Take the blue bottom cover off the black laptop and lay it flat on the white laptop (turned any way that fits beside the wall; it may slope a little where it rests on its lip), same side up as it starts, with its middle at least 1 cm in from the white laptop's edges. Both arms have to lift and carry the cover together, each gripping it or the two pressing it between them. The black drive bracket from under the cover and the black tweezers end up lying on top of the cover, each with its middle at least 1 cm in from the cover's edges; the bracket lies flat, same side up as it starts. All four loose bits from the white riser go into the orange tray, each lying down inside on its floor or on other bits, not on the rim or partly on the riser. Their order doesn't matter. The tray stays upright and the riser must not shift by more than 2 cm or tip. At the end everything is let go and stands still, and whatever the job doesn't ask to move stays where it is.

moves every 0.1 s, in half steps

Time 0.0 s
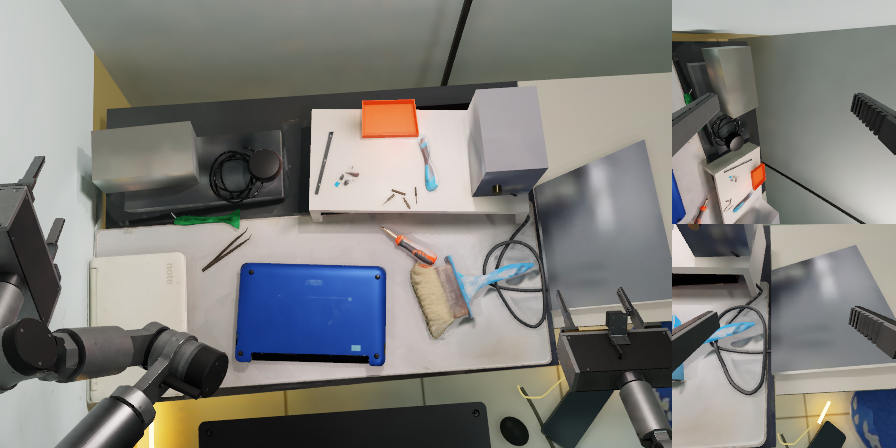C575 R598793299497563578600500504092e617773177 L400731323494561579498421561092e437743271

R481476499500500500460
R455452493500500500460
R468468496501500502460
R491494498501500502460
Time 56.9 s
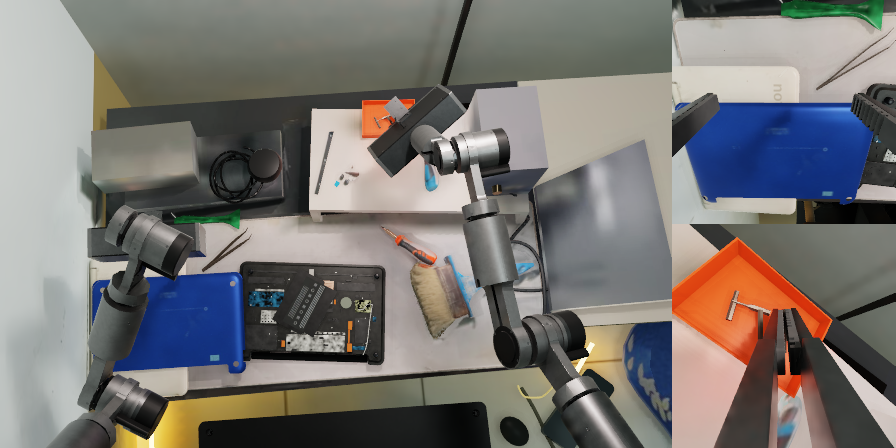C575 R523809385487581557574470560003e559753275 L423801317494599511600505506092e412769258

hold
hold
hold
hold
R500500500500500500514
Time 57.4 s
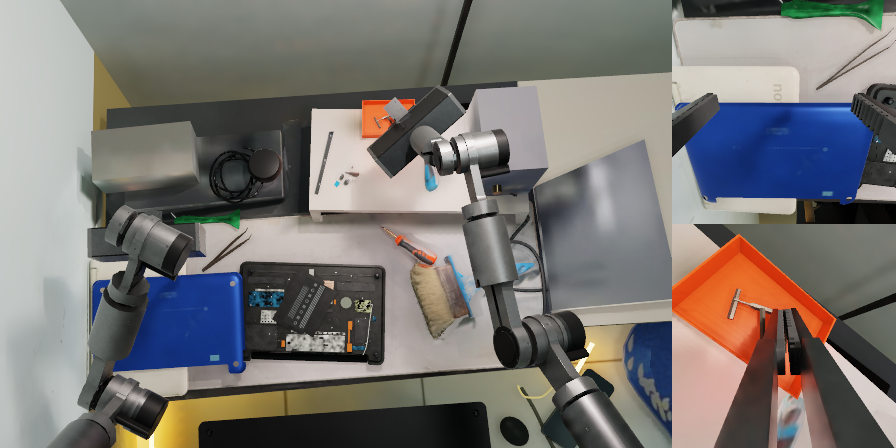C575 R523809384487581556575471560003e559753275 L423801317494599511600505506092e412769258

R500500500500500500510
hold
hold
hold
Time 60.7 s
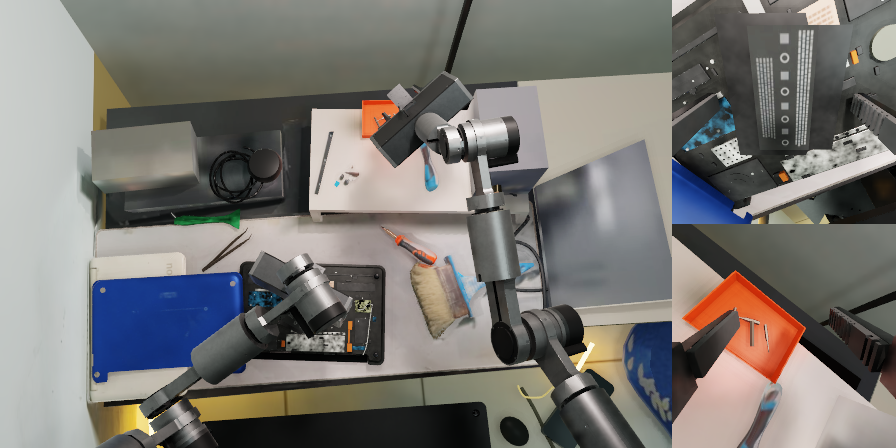C575 R523797385487581557574470560064e557750276 L481823299500600500588500453092e435768253

L498504499
L498504501
L498504501
hold
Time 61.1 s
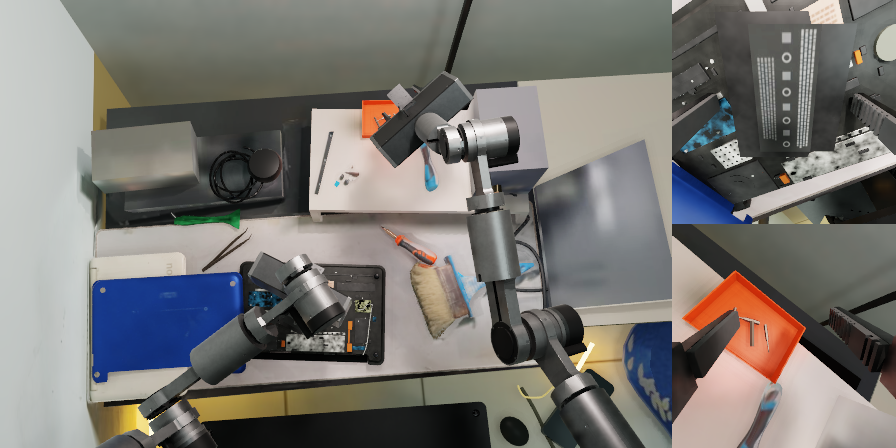C575 R523797385487581557574470560064e557750276 L481824299500600500588500453092e434769253

L498504501
L499504502
L498504501
L498504501
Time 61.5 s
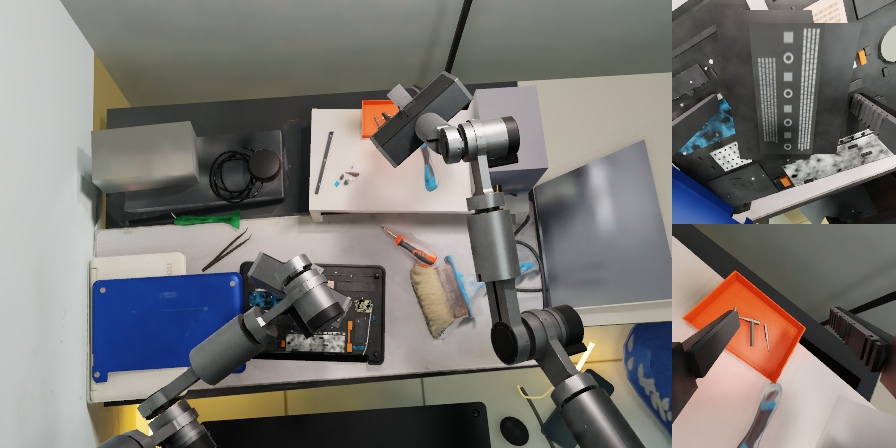C575 R523797385487581557574470560064e557750276 L481824299500600500588500453092e434769253

L500504500
L500504500e508502492
L500504500e508504492
L500500500
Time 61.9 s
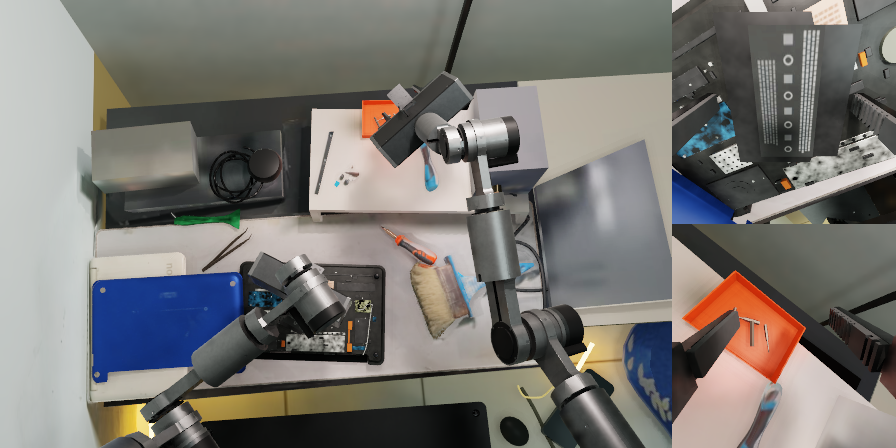C575 R523797385487581557574470560064e557750276 L481825299500600501588500453092e435769252

L500500500
hold
L500498500
L498496501
hold
L500500500500500500495
L500502500500500500495
L500502500500500500480
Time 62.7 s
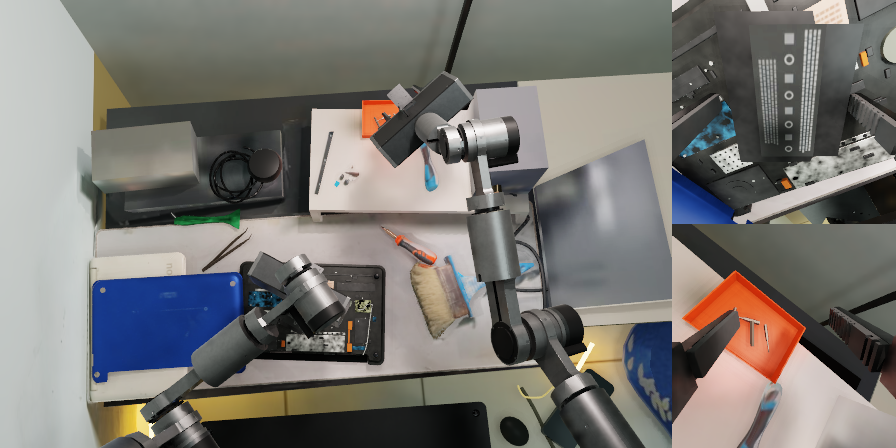C575 R523797385487581557574470560064e557750276 L481825299500600501588500453084e435769252

L500500500500500500481
L500500500500500500491
L500502500500500500491
L500502500500500500491
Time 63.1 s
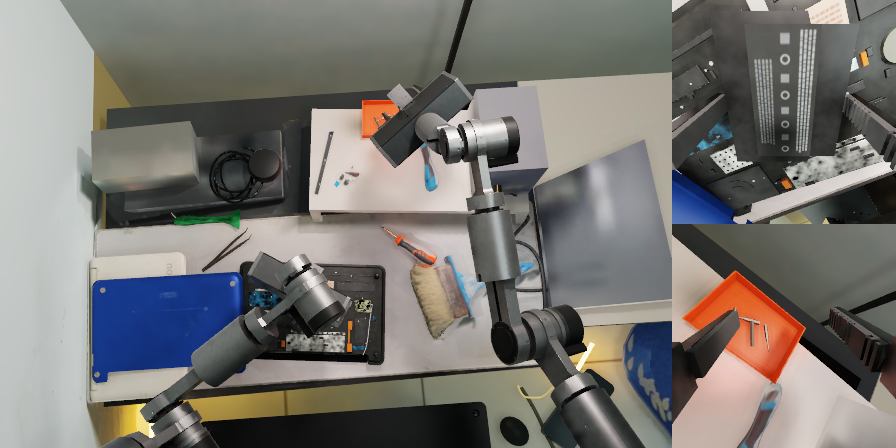C575 R523797385487581557574470560064e557750276 L481825299500600501588500453080e435769252

L500490500
L500482500
L500440500
L500400500
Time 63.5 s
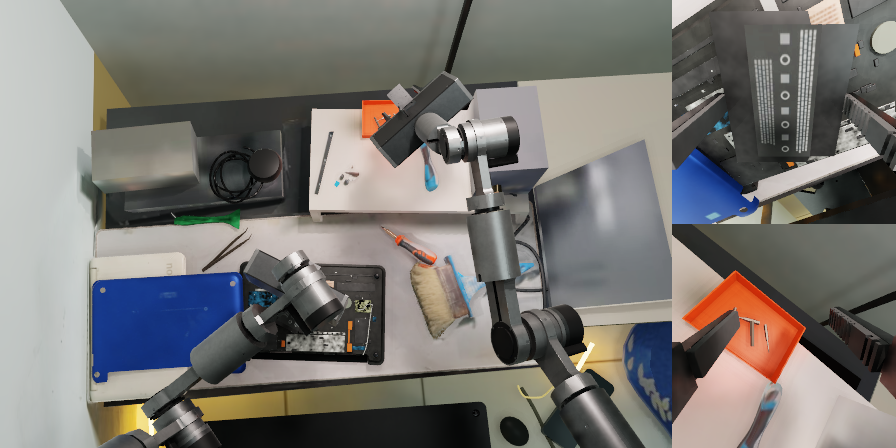C575 R523797385487581557574470560064e557750276 L479816299499600500588500453079e436768253

L502436501
L502486501
hold
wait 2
L494500502499498498490e497504497
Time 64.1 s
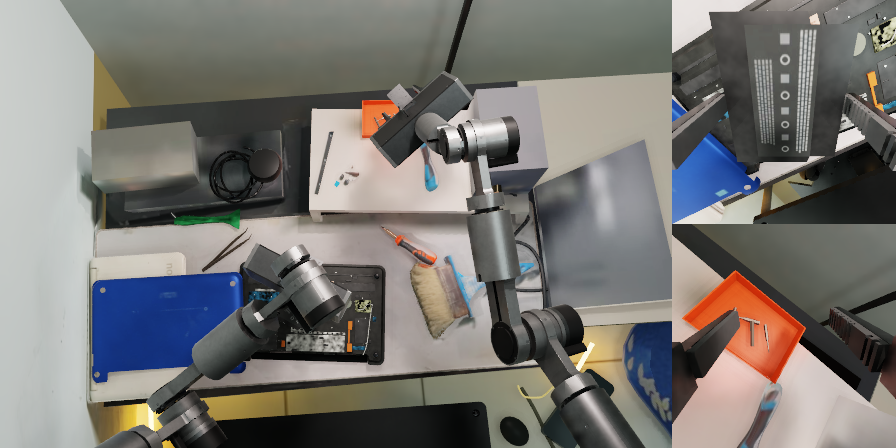C575 R523797385487581557574470560064e557750276 L480811299501600500589499453079e438766254

L477498508503492495490e493514487
L452498513504484493490e487526474
L421502512504474493490e482534463
L390506508505464495490e480540454
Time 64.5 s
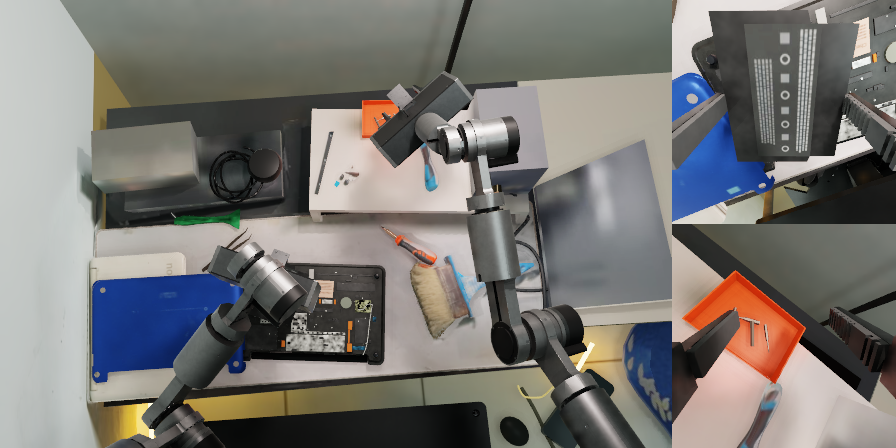C575 R523797385487581557574470560064e557750276 L470810302505600504593496465079e435770250

L362514494503458497490e478542446
L343518475502454499490e476542440
L336520456501450504490e476538440
L341520438500452508490e479532442
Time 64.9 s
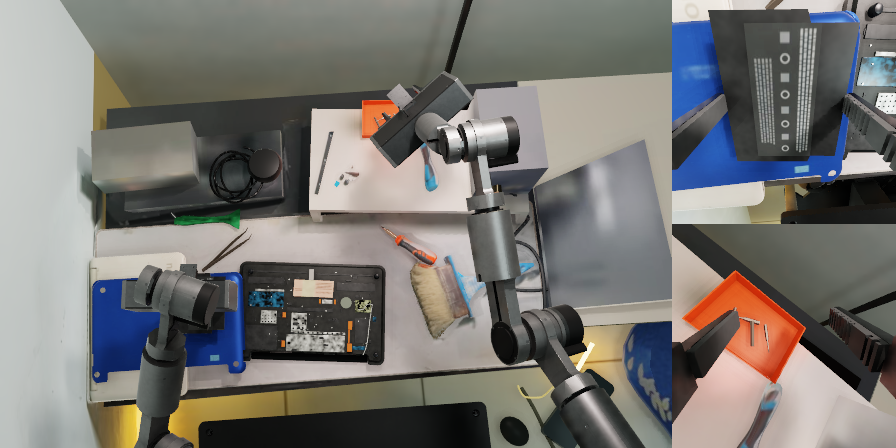C575 R523797385487581557574470560064e557750276 L437813298504600508600497499079e430779238

L362514430498458509490e483524449
L395510436496468507490e488516462
L440506460497482505490e494510477
L479502485501494502490e497504490
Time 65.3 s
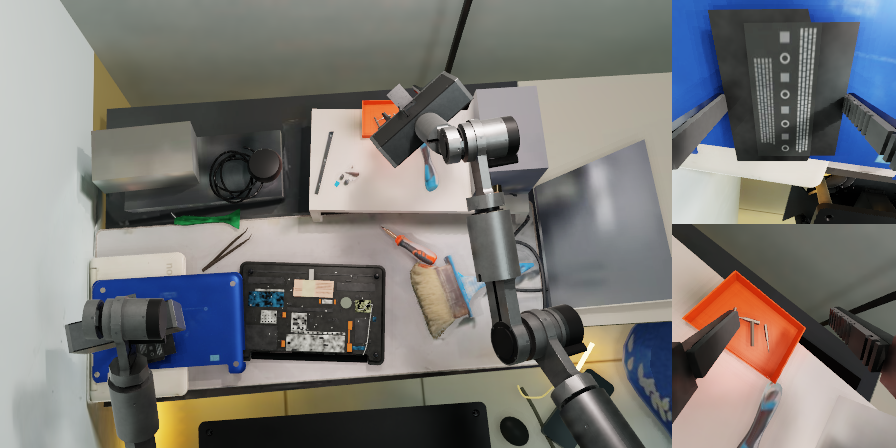C575 R523797385487581557574470560064e557750276 L413816285496600506597502524079e428783230

L497500497
hold
hold
hold
L500508500e499502496
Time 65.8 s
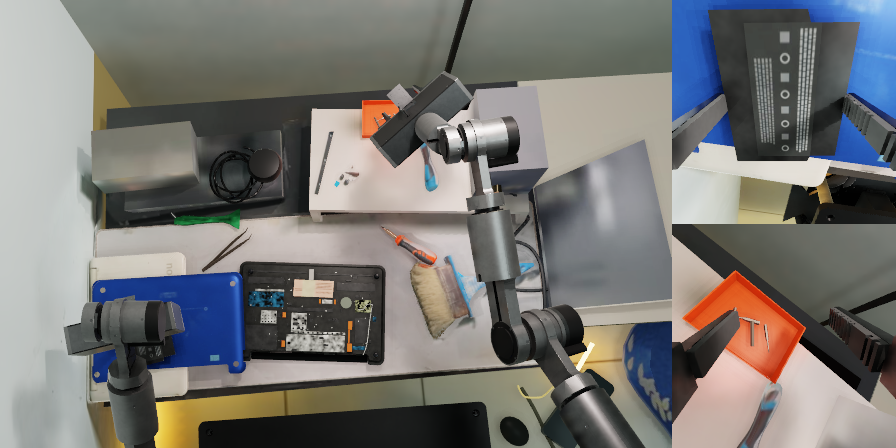C575 R523797385487581557574470560064e557750276 L413816285496600506597502524079e428783229

L500522500e498504486
L500524500e498504486
L500512500e498502494
hold
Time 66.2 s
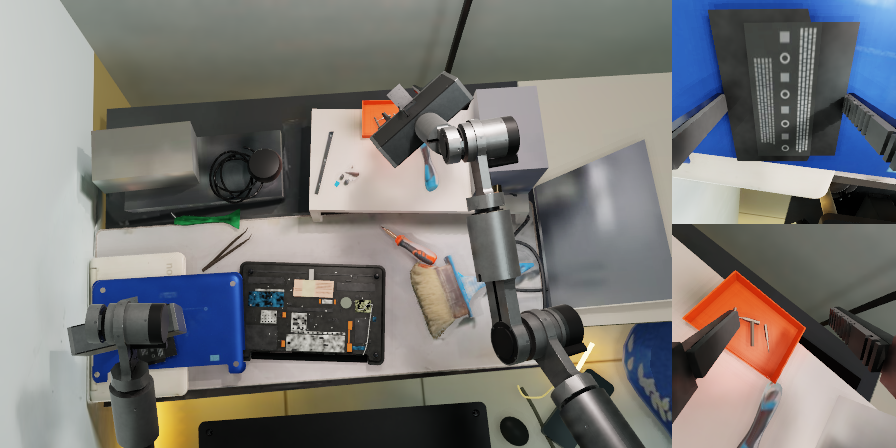C575 R523797385487581557574470560064e557750276 L413819285496600506597502523079e427784227

hold
hold
hold
L500500500500500500514
L500500500500500500513
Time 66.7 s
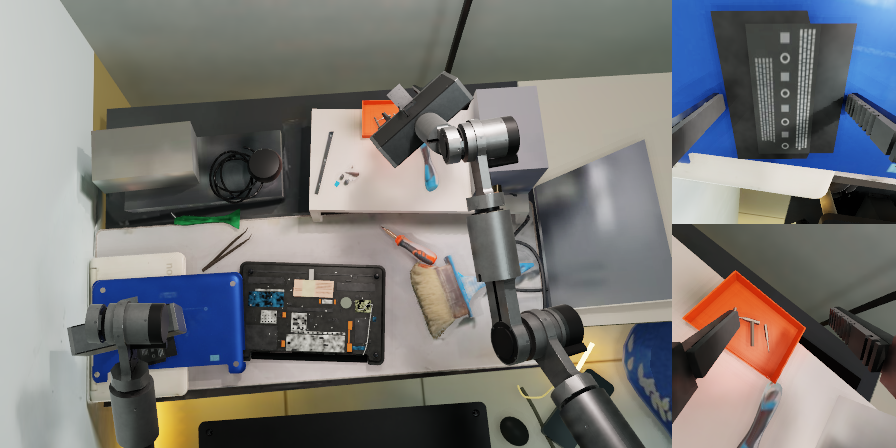C575 R523797385487581557574470560064e557750276 L413819285496600506597502523088e427784227

L500500500500500500507
hold
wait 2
L500486500
L500472500
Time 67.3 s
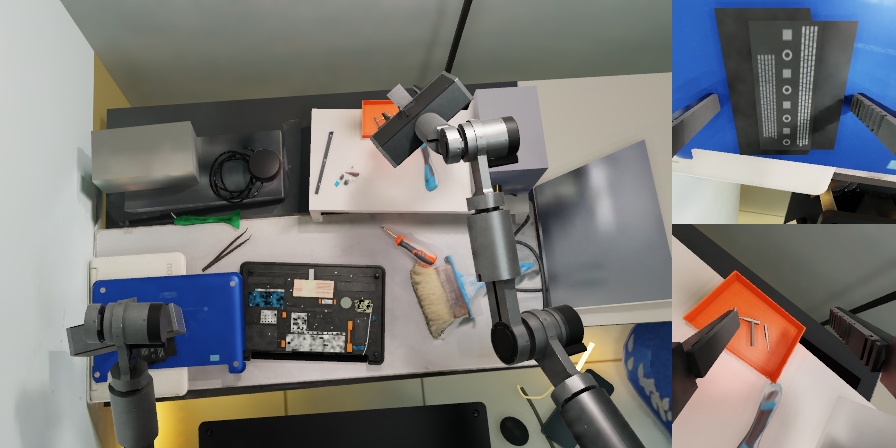C575 R523797385487581557574470560064e557750276 L413819284496600506597502524091e427783227

L501438502511500501460
L499408502521500501460
L501444502513500501460
L501488502502500499462
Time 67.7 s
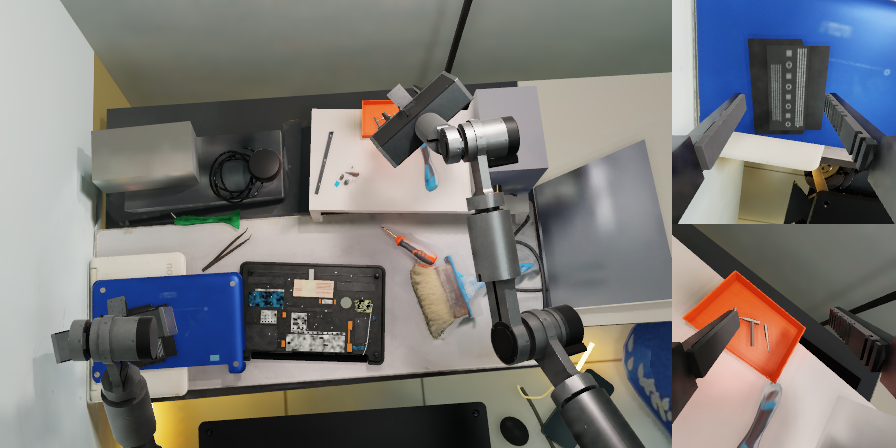C575 R523797385487581557574470560064e557750276 L412805285495599515597501524054e428782232

L500500500500500500475
L500500500500500500488
hold
hold
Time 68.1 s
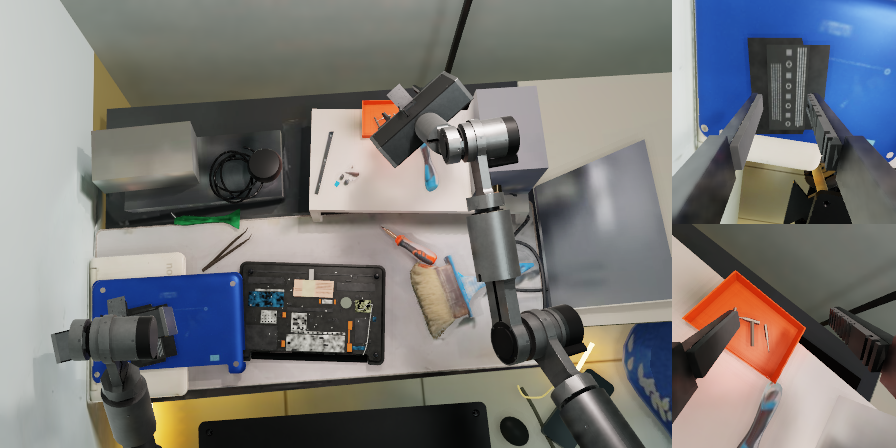C575 R523797385487581557574470560064e557750276 L412805285495599515597501524031e428782232

hold
hold
L504500507501504502500e499500502
L513502528501516504500e495496512
L528502553501532504500e492492525
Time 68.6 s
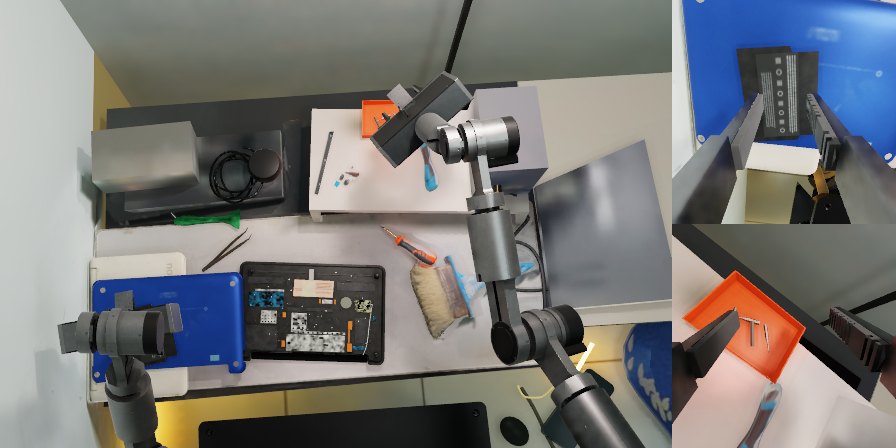C575 R523797385487581557574470560064e557750276 L415805289495599515599502515030e427781234

L541504572500544506500e487488538
L551508584500552508500e483484546
L559514586498558507500e480480551
L564520580493560506500e480474557
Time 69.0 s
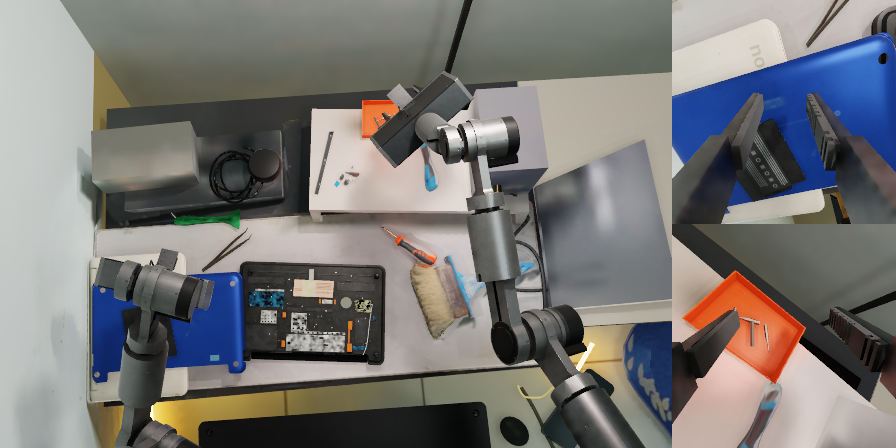C575 R523797385487581557574470560064e557750276 L428808307497599515596507473030e424777244

L564526572491558506500e478470557
L559530561491556504500e477468556
L548532550488550503500e478466551
L536534536486540502500e482466548
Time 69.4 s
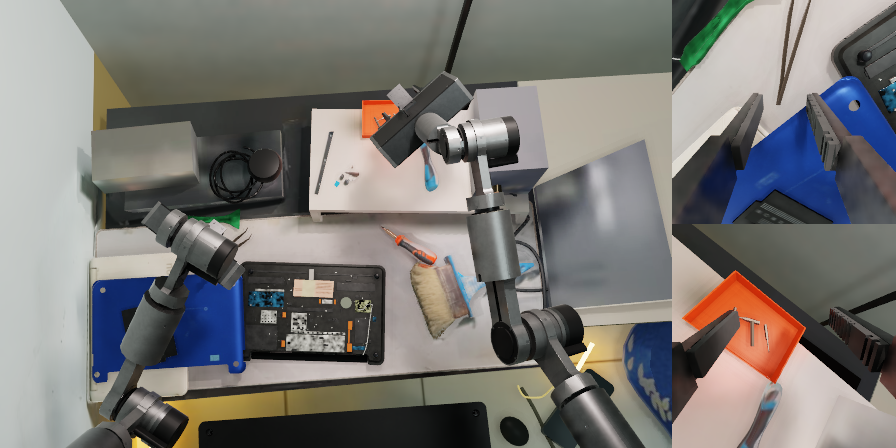C575 R523797385487581557574470560064e557750276 L440816319499600507577506436030e419770255

L527530526487532499500e484468541
L517524518489526499500e486472533
L509518512491518498500e488478524
L506510507496508499500e493488514
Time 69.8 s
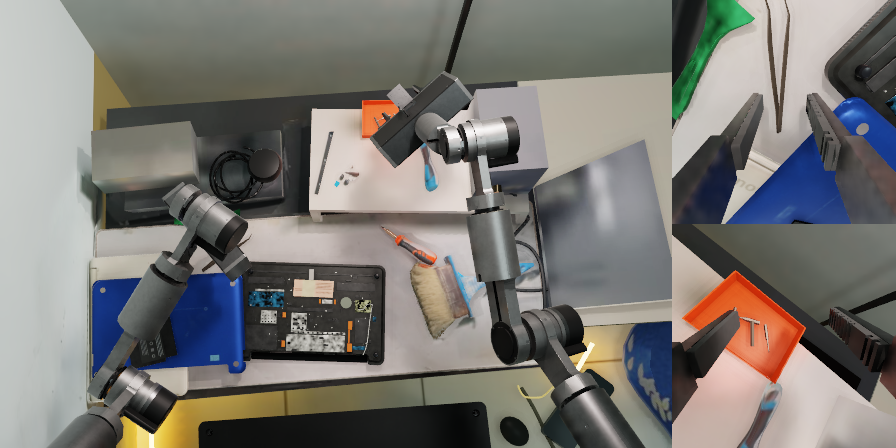C575 R523797385487581557574470560064e557750276 L444821322500600500565500424030e416765262

L501502504e497496505
hold
hold
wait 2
L498518501e497504497
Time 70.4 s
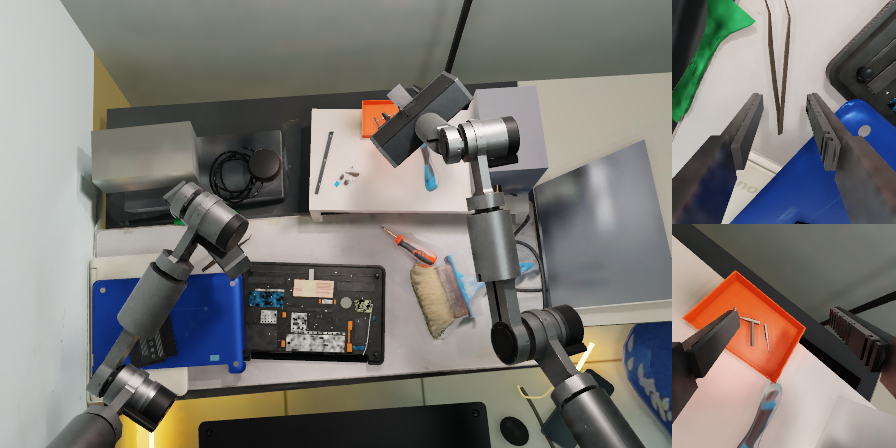C575 R523797385487581557574470560064e557750276 L444821323500600500565500424030e416765262

L492548502e493512489
L490552501e493512489
L496526499e497506495
L500506500
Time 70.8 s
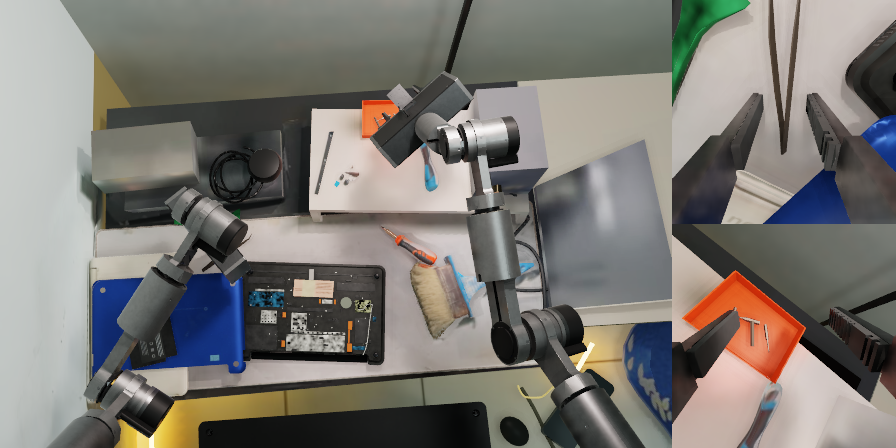C575 R523797385487581557574470560064e557750276 L442829323500600500565500424030e415767261

hold
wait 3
L501502504
L503502503
hold
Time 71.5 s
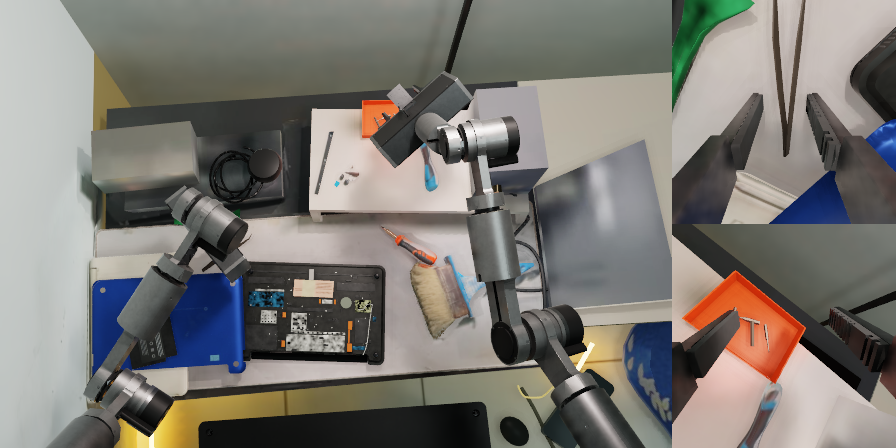C575 R523797385487581557574470560064e557750276 L442829323500600500565500424030e415766261

L500502500
L500504500
L502506499
L502504499
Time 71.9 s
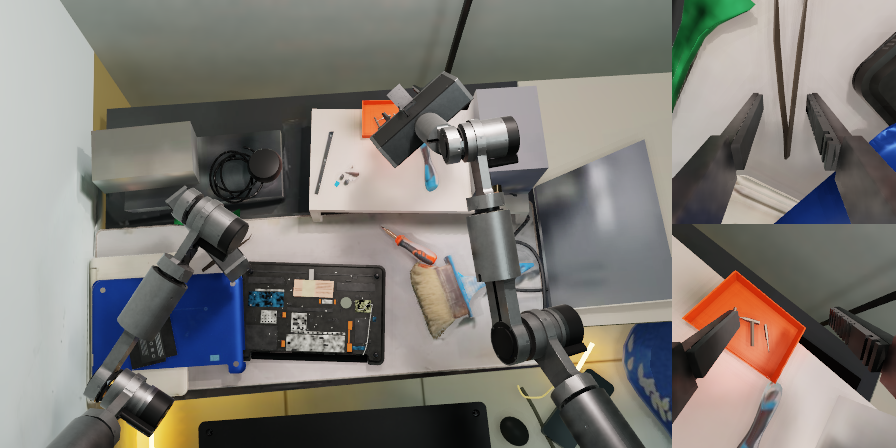C575 R523797385487581557574470560064e557750276 L442830323500600500565500424030e415766261

L500504500
L500506500
hold
L500500500
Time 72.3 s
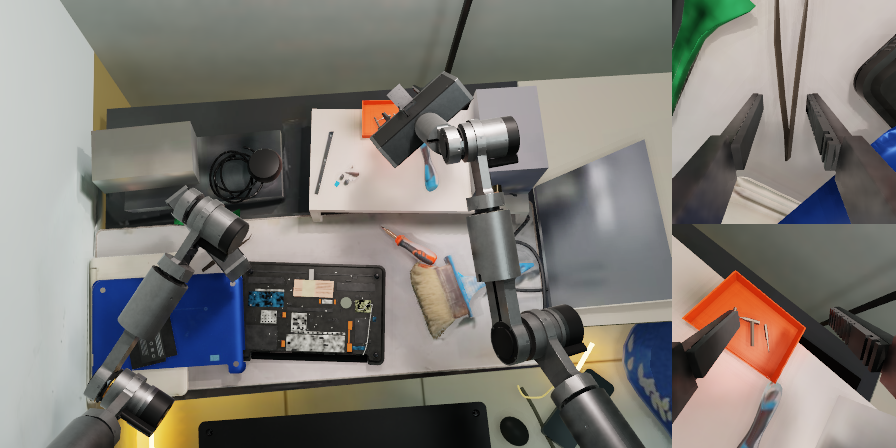C575 R523797385487581557574470560064e557750276 L442830324500600500564500424030e415766261

hold
L500500500
hold
L499500498500500500470
L499500498500500500470
L500500500500500500481
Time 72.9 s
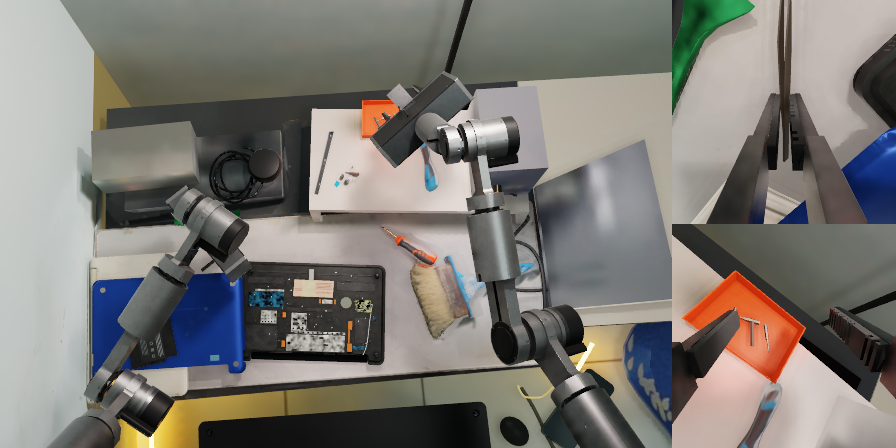C575 R523797385487581557574470560064e557750276 L442830324500600500564500423006e415767261

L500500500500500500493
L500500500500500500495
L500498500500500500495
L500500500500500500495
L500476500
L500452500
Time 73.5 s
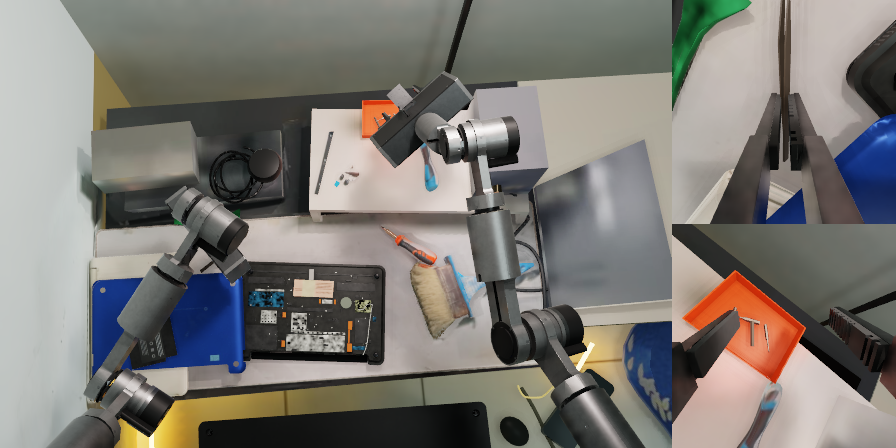C575 R523797385487581557574470560064e557750276 L442827323500600500564500423005e415766261

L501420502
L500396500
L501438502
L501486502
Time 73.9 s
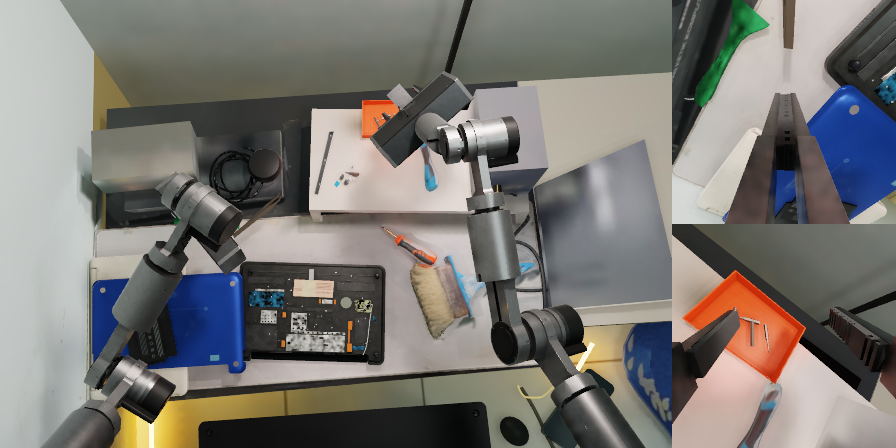C575 R523797385487581557574470560064e557750276 L442812323500600500564501423000e416762265

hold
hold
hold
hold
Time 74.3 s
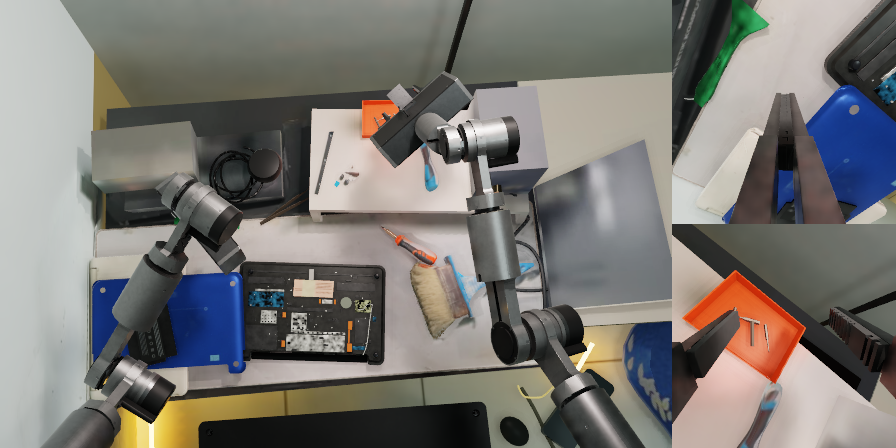C575 R523797385487581557574470560064e557750276 L442812323500600500564501423000e416762265

L508502508502502499516
L519504516501504498516
L521504517501504496510
L521504517
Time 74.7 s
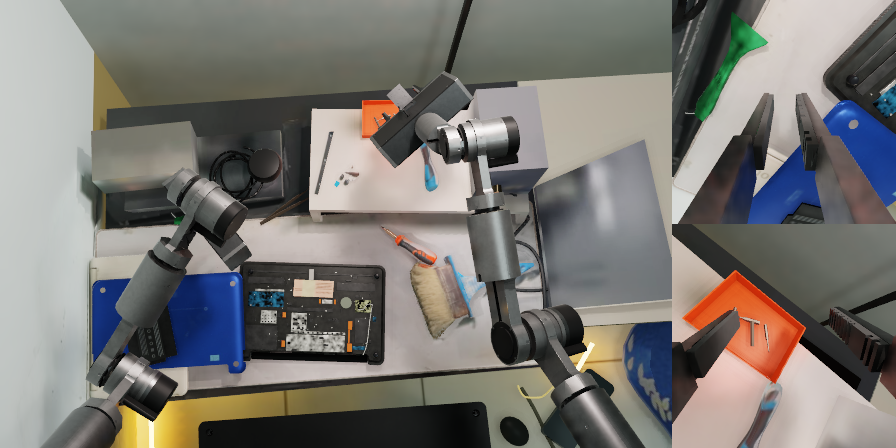C575 R523797385487581557574470560064e557750276 L445813326501600501563500422015e417761266

L523504517503502497500
L518502514
L516506512501504498506
L521508515503506497506
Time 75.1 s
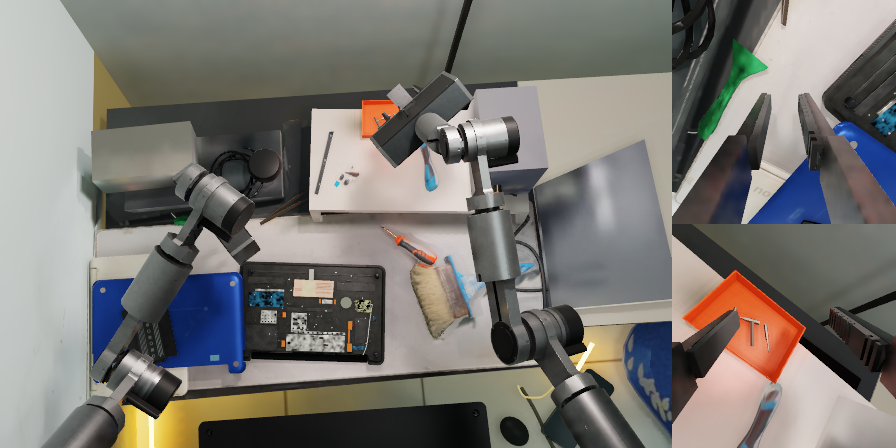C575 R523797385487581557574470560064e557750276 L449815329503600502562500421019e419759267

L521508517
L521508517501502498500
L521508517503504495500
L521508515503504495500
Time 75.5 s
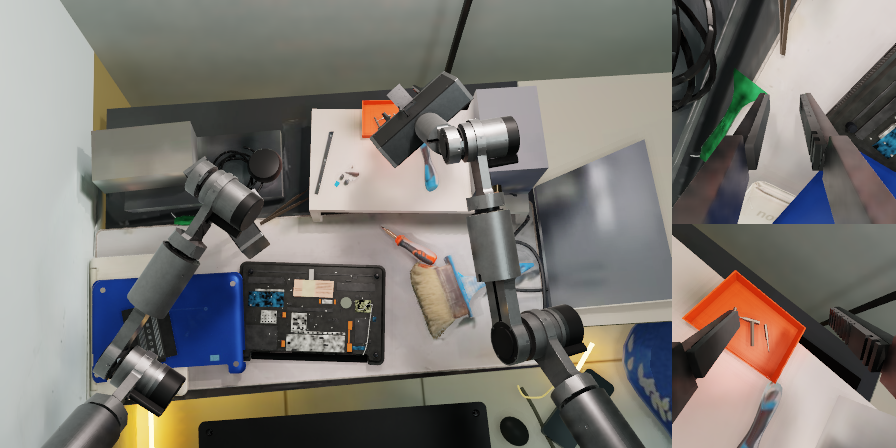C575 R523797385487581557574470560064e557750276 L454817332506600504560500420021e421757268

L513506511
L511506510502502499500
L513508511502504499500
L515508511
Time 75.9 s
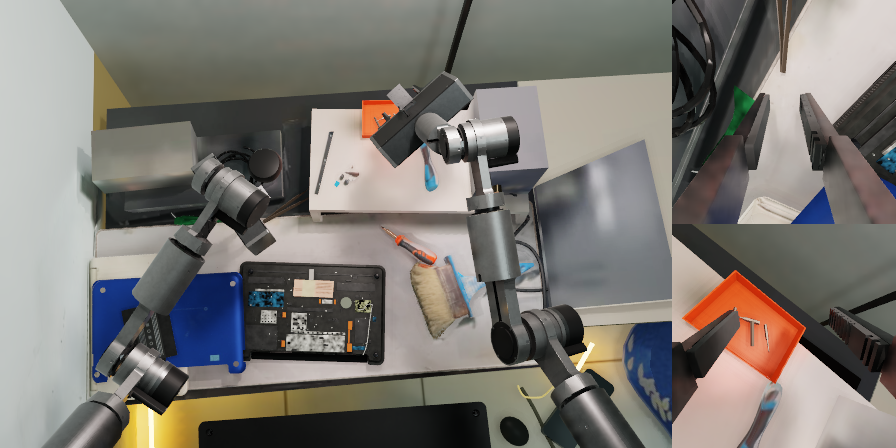C575 R523797385487581557574470560064e557750276 L457819335507600505558500419021e422756269

L513508511501502498500
L513508509
L510508508501502498500
L508506508
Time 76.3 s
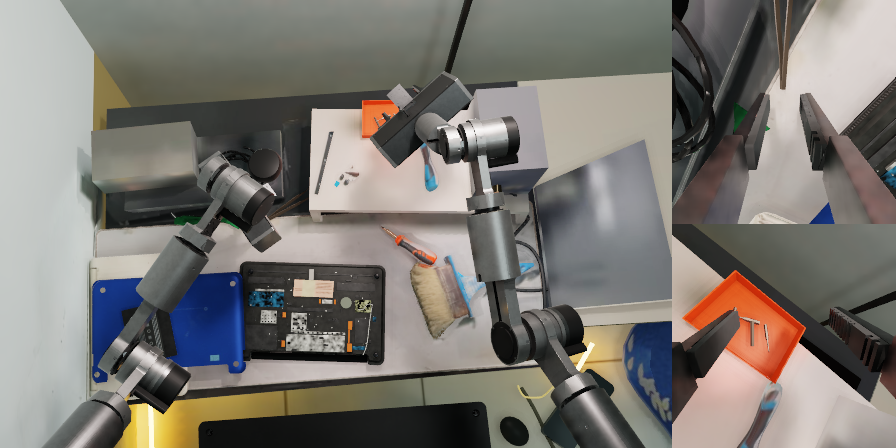C575 R523797385487581557574470560064e557750276 L459820337509599506557500418021e423755270

L508504506
L508504506
L508504506501502498500
L505504505
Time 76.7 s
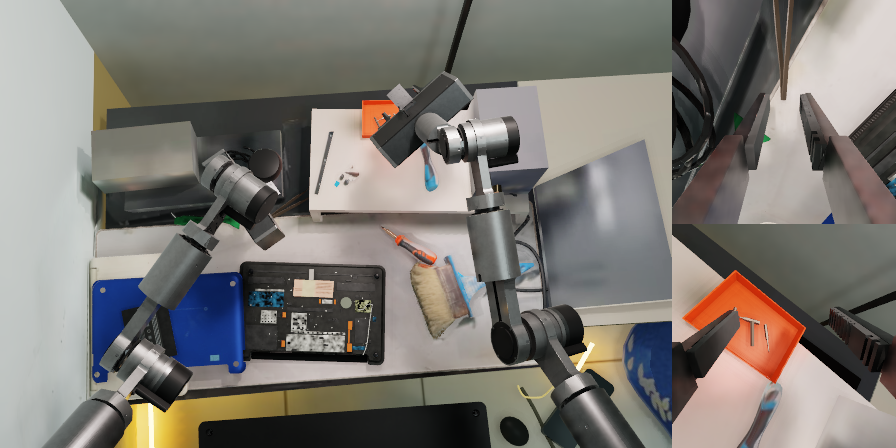C575 R523797385487581557574470560064e557750276 L461821338510599507556500417021e424753270

L503504503
L505504503
L505504503
L503504503
